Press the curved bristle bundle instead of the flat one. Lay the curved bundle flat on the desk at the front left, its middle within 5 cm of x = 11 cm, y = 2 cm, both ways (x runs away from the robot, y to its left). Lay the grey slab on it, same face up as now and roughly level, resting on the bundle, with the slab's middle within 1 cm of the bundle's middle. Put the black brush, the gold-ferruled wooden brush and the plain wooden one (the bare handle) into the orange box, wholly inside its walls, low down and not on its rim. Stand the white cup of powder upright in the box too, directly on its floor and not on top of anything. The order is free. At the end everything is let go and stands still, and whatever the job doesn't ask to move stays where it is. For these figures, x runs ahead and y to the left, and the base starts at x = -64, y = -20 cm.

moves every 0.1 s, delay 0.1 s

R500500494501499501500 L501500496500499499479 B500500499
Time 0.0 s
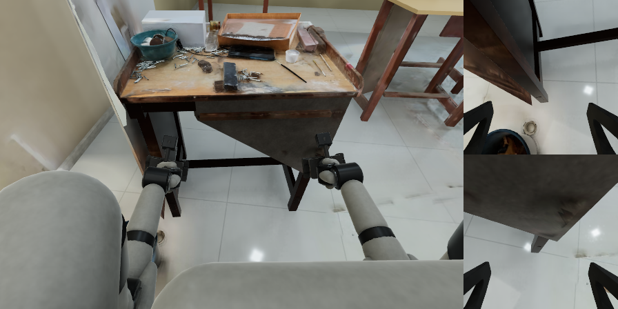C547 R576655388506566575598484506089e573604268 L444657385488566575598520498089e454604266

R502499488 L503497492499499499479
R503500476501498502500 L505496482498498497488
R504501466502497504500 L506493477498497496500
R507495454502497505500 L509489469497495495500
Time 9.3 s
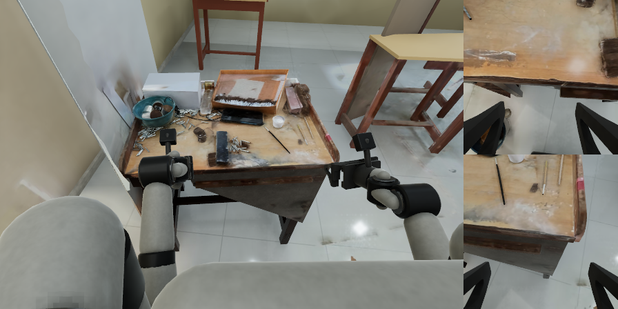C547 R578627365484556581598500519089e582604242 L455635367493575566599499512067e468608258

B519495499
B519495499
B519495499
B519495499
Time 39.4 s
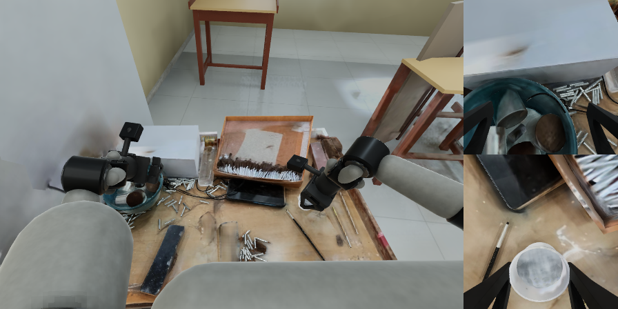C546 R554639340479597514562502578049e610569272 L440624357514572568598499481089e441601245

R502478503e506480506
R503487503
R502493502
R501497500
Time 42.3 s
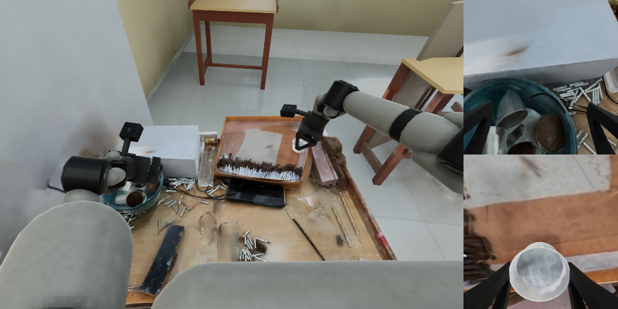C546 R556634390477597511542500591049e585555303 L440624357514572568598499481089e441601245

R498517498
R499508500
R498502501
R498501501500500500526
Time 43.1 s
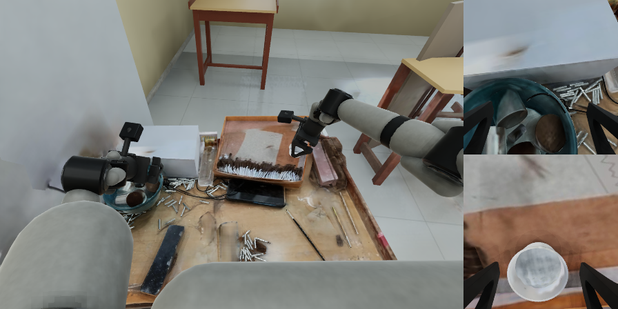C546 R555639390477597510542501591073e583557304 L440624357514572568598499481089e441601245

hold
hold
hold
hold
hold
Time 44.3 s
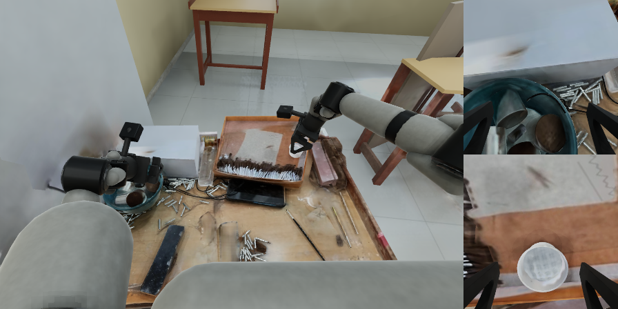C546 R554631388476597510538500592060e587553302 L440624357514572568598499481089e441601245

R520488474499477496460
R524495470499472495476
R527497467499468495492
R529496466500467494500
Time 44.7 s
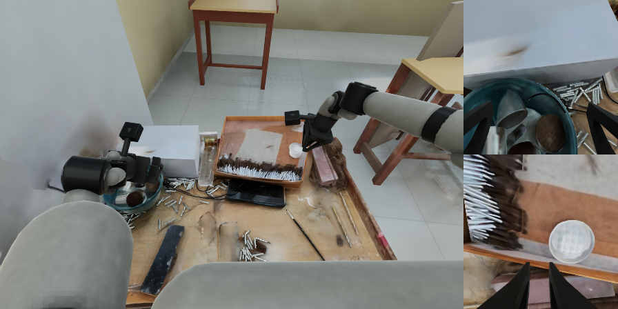C546 R560629377478597499499500600016e597547296 L440624357514572568598499481089e441601245

R529496465501467494500
R527497465501466494500
R527497465502466494500
R527496465502466495500
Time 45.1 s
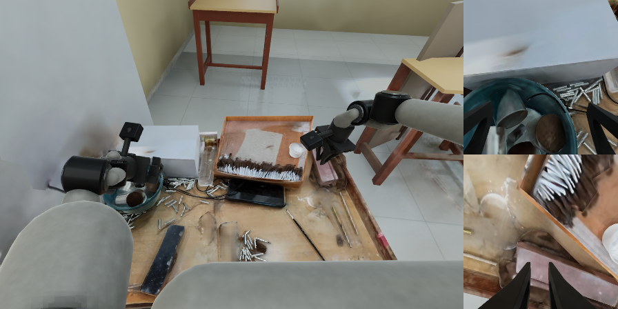C546 R570629362487599492450500587016e605542289 L440624357514572568598499481089e441601245

R526496465503466496500
R526496467504466496500
R525498466504466496500
R524499466504466497500
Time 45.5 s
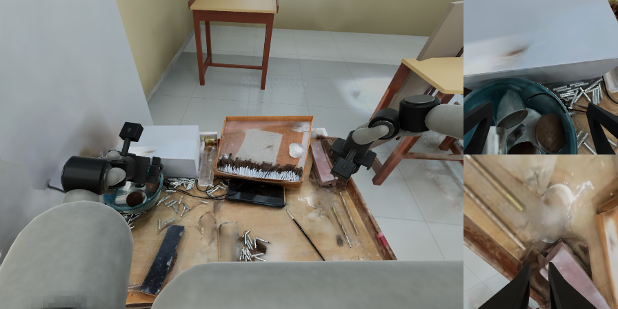C546 R579629349496600493414500550016e611537282 L440624357514572568598499481089e441601245

R521507468504468498500
R519515471504471498500
R512527477502477499500
R507532484501482500500
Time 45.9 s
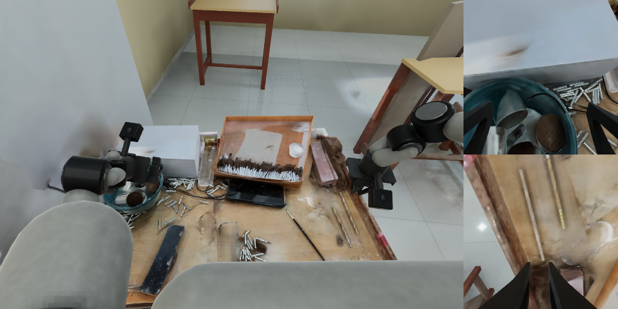C546 R587635338501600499400501510016e613536278 L440624357514572568598499481089e441601245

R502526493501488501500
R497518496500492501500
R496507501500496501500
hold
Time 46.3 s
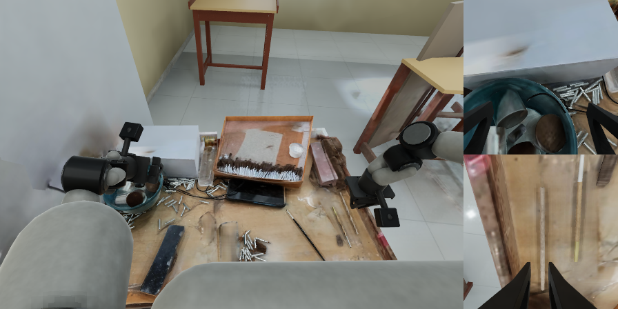C546 R588643336501600499400501497016e614541278 L440624357514572568598499481089e441601245

hold
hold
hold
R500505500
R500510500
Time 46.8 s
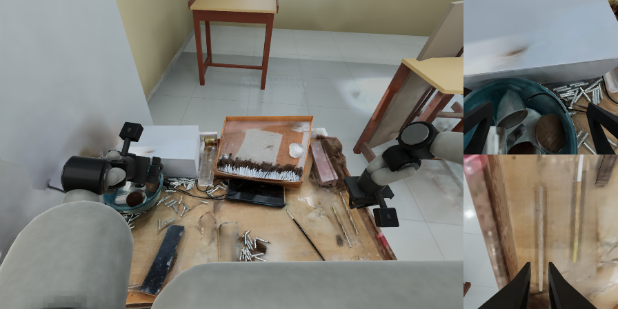C546 R588643336501600500400501497016e613543278 L440624357514572568598499481089e441601245

R499518499
R497521500
R497517500
R497512500
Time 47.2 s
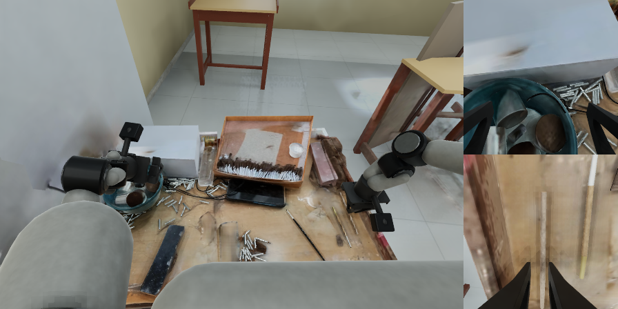C546 R588650335501600499400501496016e612546279 L440624357514572568598499481089e441601245

R499505502
R499502502
R499500501501500500484
R499500501501500500484
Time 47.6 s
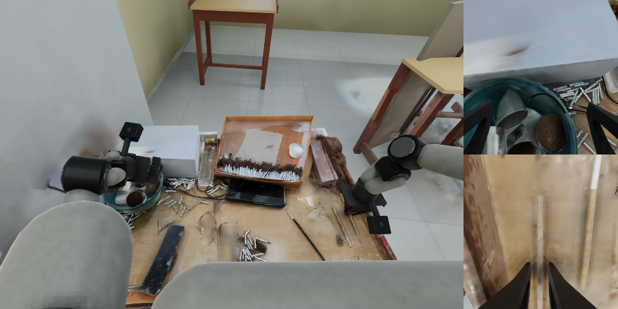C546 R587652336500600499400500496004e612548279 L440624357514572568598499481089e441601245

R501500500500500500495
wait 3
R500494499
R500487499
R499474501
R502463503
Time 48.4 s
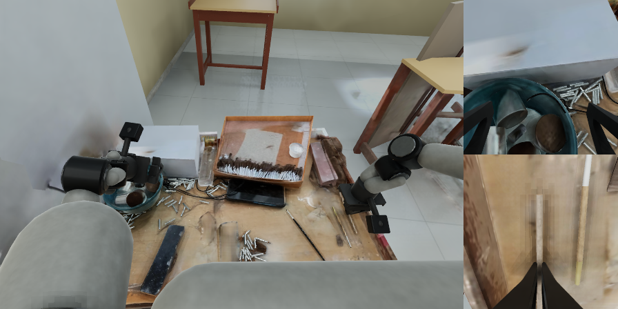C546 R586648336499600499400499496004e612546279 L440624357514572568598499481089e441601245

R504465503
R504471502
R502484499
R501493500
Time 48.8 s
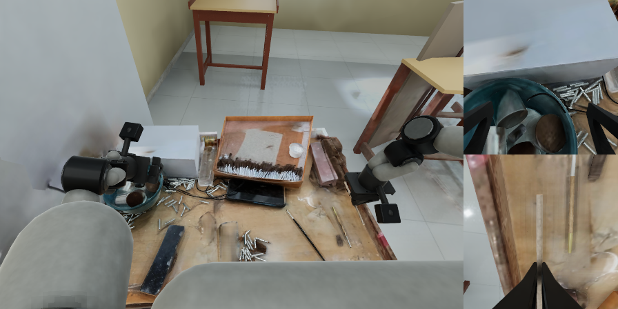C546 R587638337500600500400500496004e614540278 L440624357514572568598499481089e441601245

R500497499
R500497499
R500497499
R500497499
R500497500
R500497500
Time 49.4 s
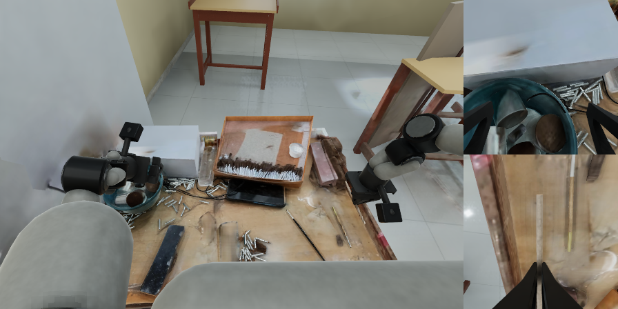C546 R587638337500600500400500496004e614539277 L440624357514572568598499481089e441601245

hold
hold
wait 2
R500495500500504500496
R500490501500507501496
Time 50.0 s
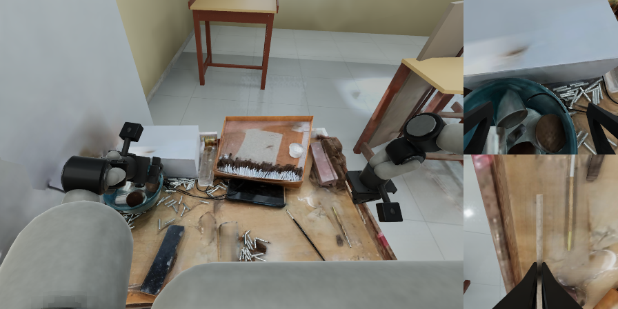C546 R587637336500600499400500498004e614538277 L440624357514572568598499481089e441601245

R494483509501514501496
R489479516502519501496
R473486529502525503496
R463494538502530503496
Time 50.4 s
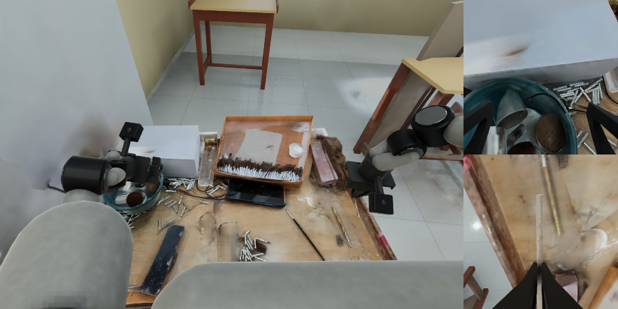C546 R583631341498600500403498525004e613536278 L440624357514572568598499481089e441601245

R452500543502532504496
R447500544502533505496
R447500545503535505496
R446500545503535504496
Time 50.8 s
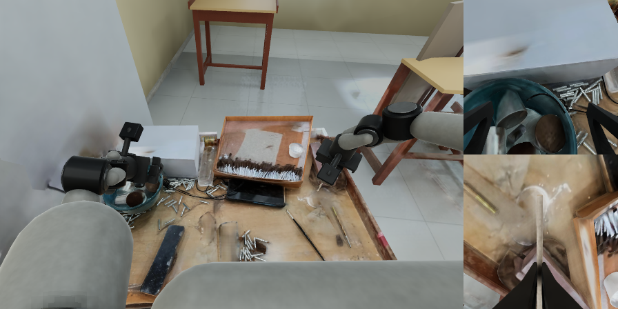C546 R565630359495600506428492569004e607542286 L440624357514572568598499481089e441601245

R445502543503534504496
R442501543504534504496
R445501542504534503496
R446501542504533503496
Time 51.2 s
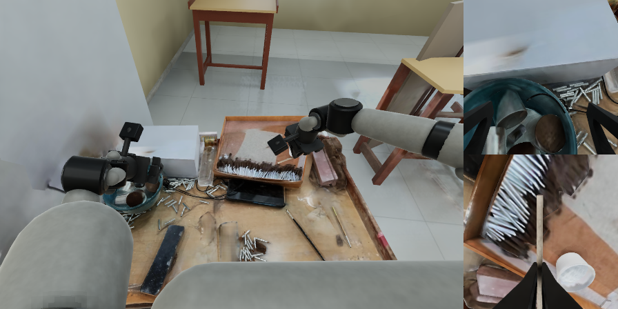C546 R546631377497599514472486595004e592552297 L440624357514572568598499481089e441601245

R449500539504529502496
R451501534503527502496
R459508527503520502496
R465515521503515501496
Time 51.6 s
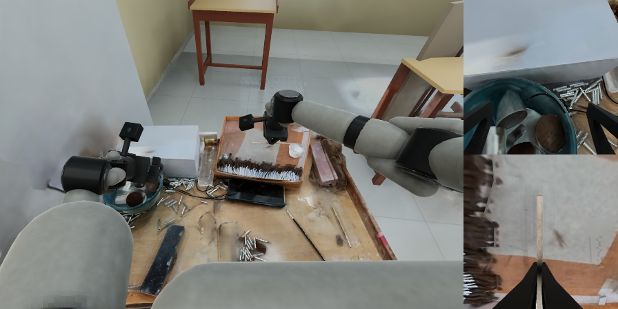C546 R529631392502598519510480598004e570559307 L440624357514572568598499481089e441601245

R478523510501507500496
R487526502
R492520500
R498515500
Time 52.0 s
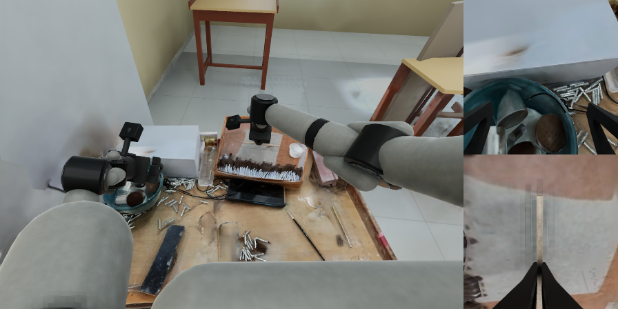C546 R524640395504598520516480597004e555561309 L440624357514572568598499481089e441601245

R498508500
R496503500
R497500500501500501516
R498500500501500500516
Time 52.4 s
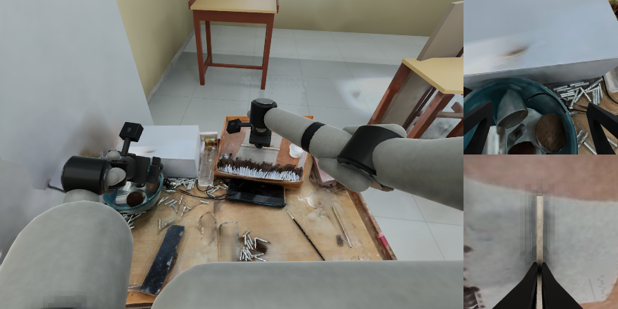C546 R524641395504598520516480597006e554562309 L440624357514572568598499481089e441601245

R499500500500501500513
hold
hold
R497499501
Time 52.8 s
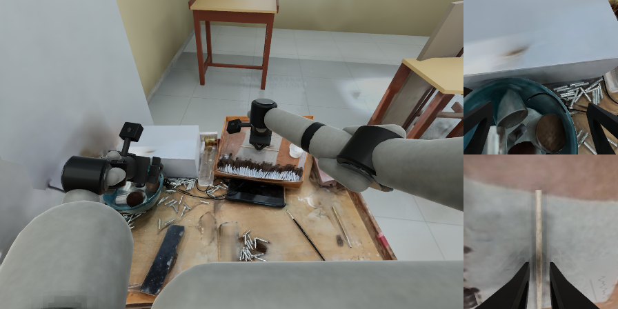C546 R524642395504598519517480597018e553562309 L440624357514572568598499481089e441601245

hold
hold
hold
hold
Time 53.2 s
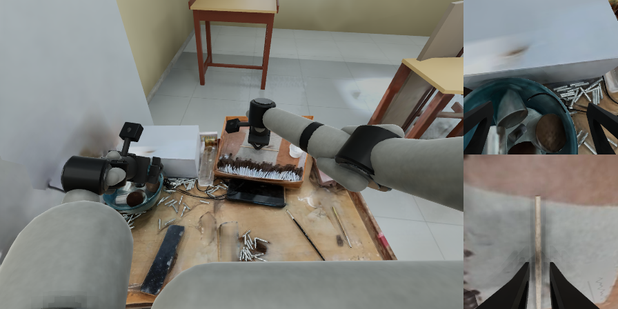C546 R524642395503598520517480596018e553562309 L440624357514572568598499481089e441601245

hold
hold
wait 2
R500494500
R500490500
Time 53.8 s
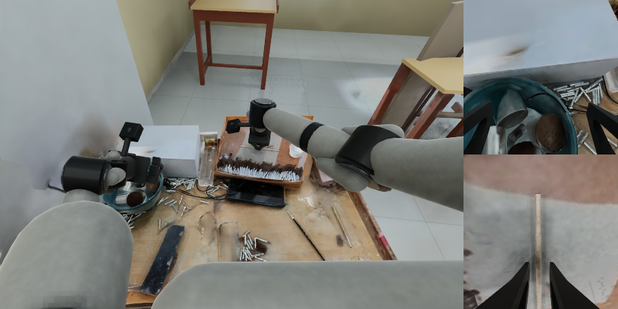C546 R524642395504598520517480596018e554561309 L440624357514572568598499481089e441601245

R501480497
R508474494
R519475486499492500512
R527481477498483499512
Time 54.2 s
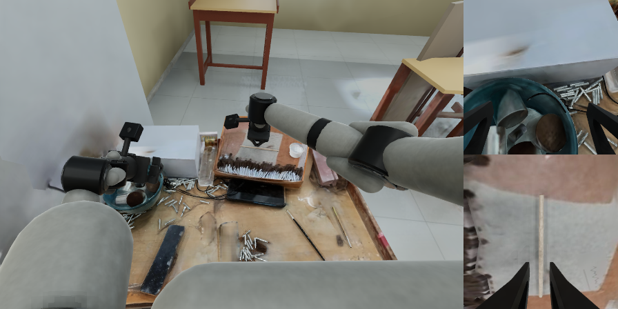C546 R522633392501598521512480597023e564560307 L440624357514572568598499481089e441601245

R540492464497476498507
R548498458496473498500
R551501452495470498500
R551500450495468497500
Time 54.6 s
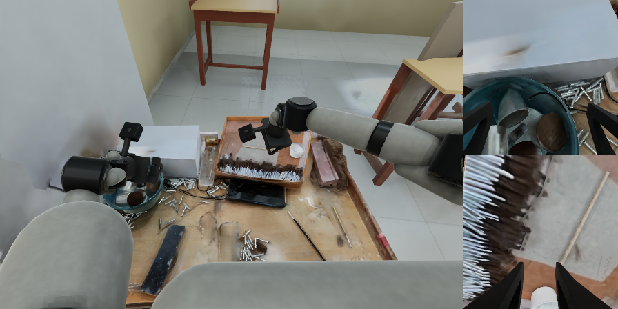C546 R536631376494599515472484595029e589554299 L440624357514572568598499481089e441601245

R550499449496466496500
R549497450497466497500
R548497450497467496500
R549497451498467495500
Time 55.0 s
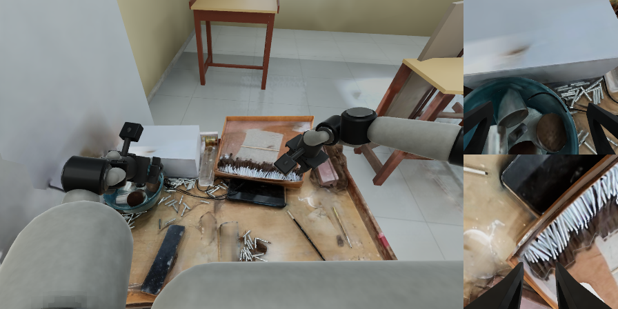C546 R553632355492599506428490569029e606543287 L440624357514572568598499481089e441601245

R546497450498466496500
R545496450498466496500
R543500453499468495500
R539505456499469495500
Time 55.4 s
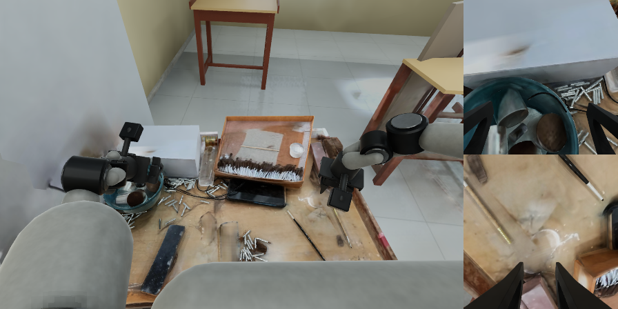C546 R570632336496600501404495526029e613535277 L440624357514572568598499481089e441601245

R526515468499474496500
R516524479499480497500
R505524487499486499500
R500519492498490499500
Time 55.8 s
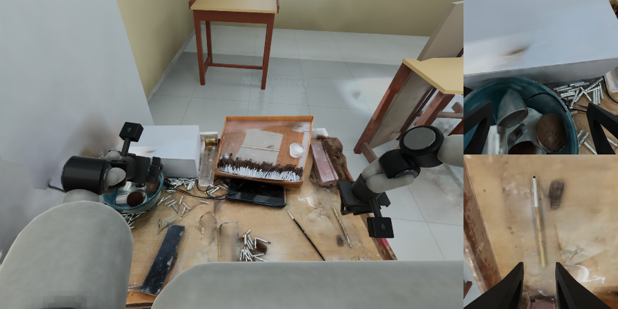C546 R579640327500600501400500495029e615534274 L440624357514572568598499481089e441601245

R499509497499495500500
R498503498
hold
hold
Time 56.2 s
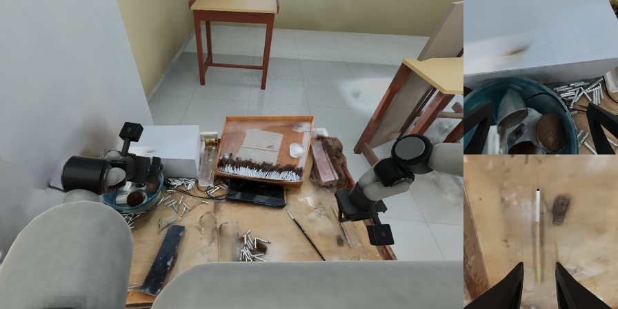C546 R578642326500600500400500491029e614537275 L440624357514572568598499481089e441601245

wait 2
R501505499
R501510499
R501517498
R499520499
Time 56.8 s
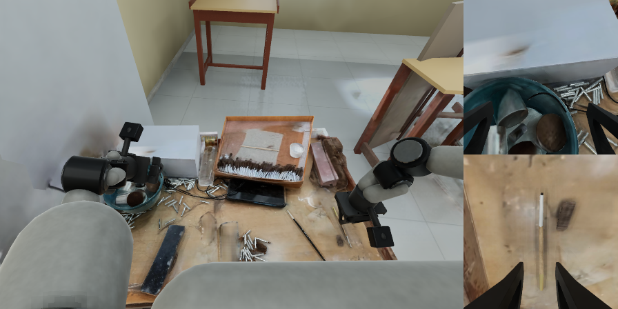C546 R579646325501600499400501490029e614539276 L440624357514572568598499481089e441601245

R499517501
R498513501
R498505502
R498501502
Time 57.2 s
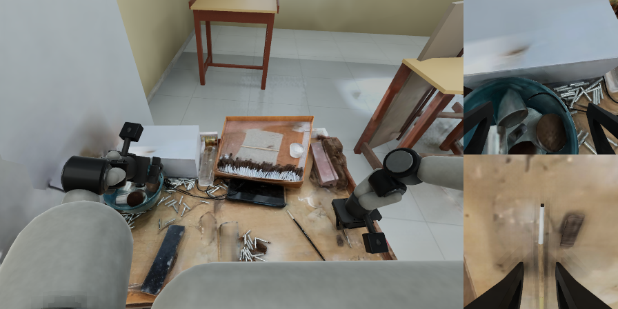C546 R579652325501600499400501490029e613542277 L440624357514572568598499481089e441601245

R499499502500499500471
R499499502501499500471
R500499502501500500484
hold
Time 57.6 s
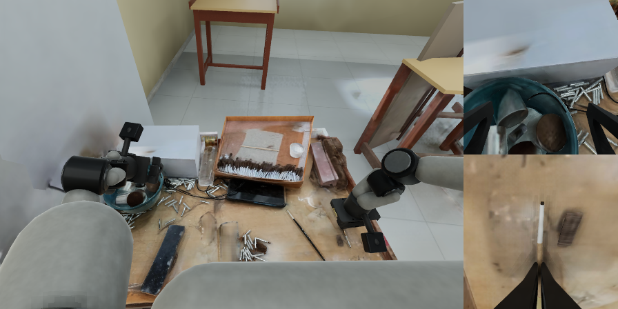C546 R579652325501600499401500489003e613543277 L440624357514572568598499481089e441601245

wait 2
R500493500
R500487500
R500474501
R503465502
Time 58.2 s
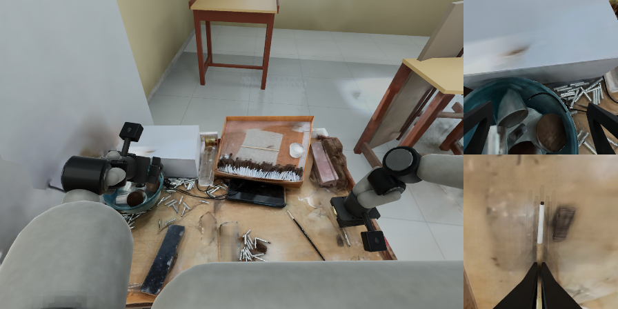C546 R578647326499600500400499490003e614540276 L440624357514572568598499481089e441601245

R504467501
R504474500
R503487498
R501494498
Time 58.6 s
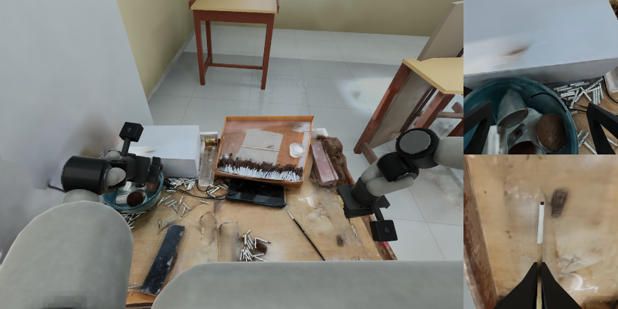C546 R578638327500600501400500490003e615534274 L440624357514572568598499481089e441601245

R501498498
R501498498
R501498498
R501498498
R501498499
hold
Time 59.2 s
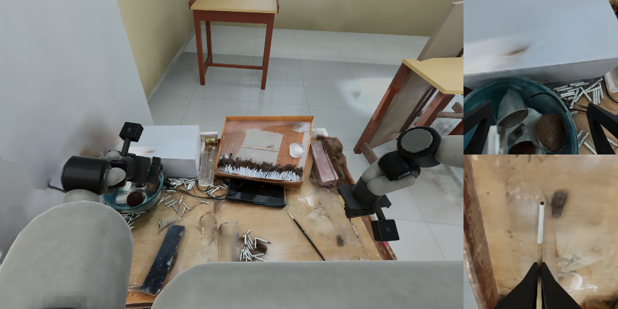C546 R579638326500600500401500490003e615533274 L440624357514572568598499481089e441601245

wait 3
R500495500500503500497
R499491500500506500497
R496485507500512501497
R493481512501517502497
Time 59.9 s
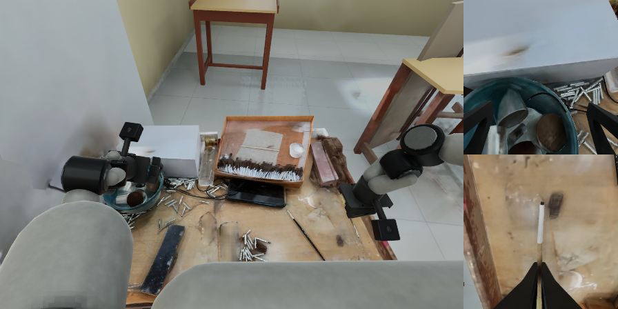C546 R577635326499600498400499499003e615532274 L440624357514572568598499481089e441601245

R484486526502523502497
R476493535501527502497
R466498543501530504497
R460499547503532504497
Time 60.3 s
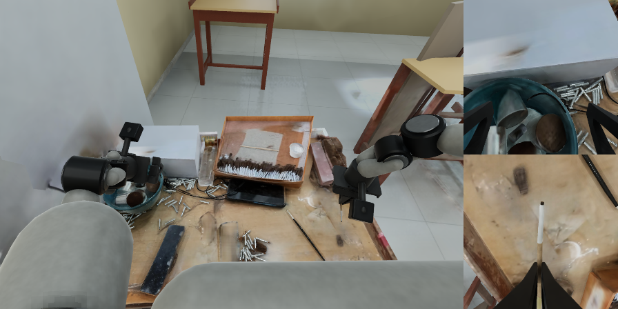C546 R569630338496600501407496537003e613533277 L440624357514572568598499481089e441601245

R460501546503533504497
R459503543502532504497
R460503544502532504497
R458501545503533504497
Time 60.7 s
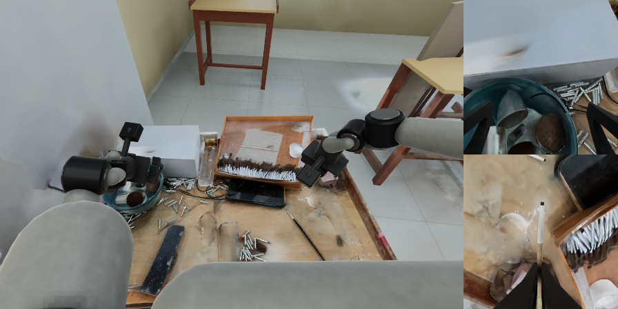C546 R555630357495600508435490576003e606542286 L440624357514572568598499481089e441601245

R457502543503533503497
R456502543503532503497
R456502541503531503497
R458501540504530503497
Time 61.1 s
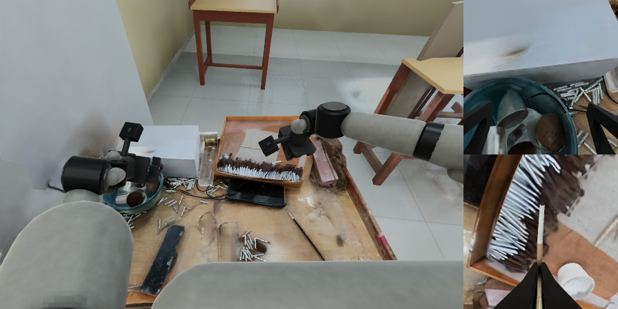C546 R541631375498599515479485596003e591552298 L440624357514572568598499481089e441601245

R461502536503526502497
R464502533503524501497
R470510525503517501497
R474517519502511501497
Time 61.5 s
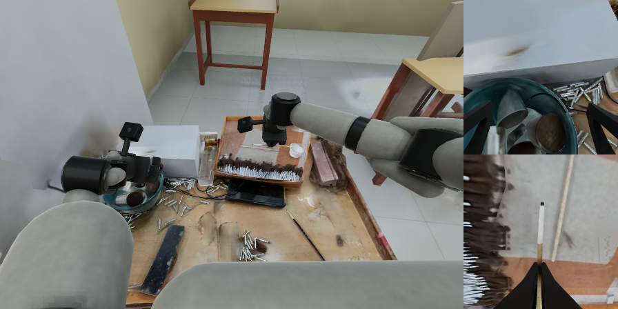C546 R529631389503598520512480597003e572559306 L440624357514572568598499481089e441601245

R485524508500505500497
R492524503
R494518501
R498513500
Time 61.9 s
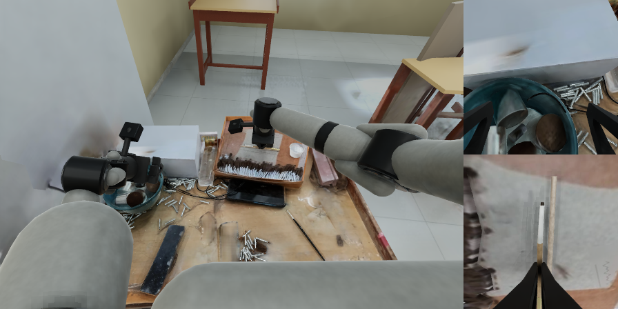C546 R526640391504598519517481597003e561562308 L440624357514572568598499481089e441601245

R497506500
R497502501
R499501501501501500517
R499501501501501500517
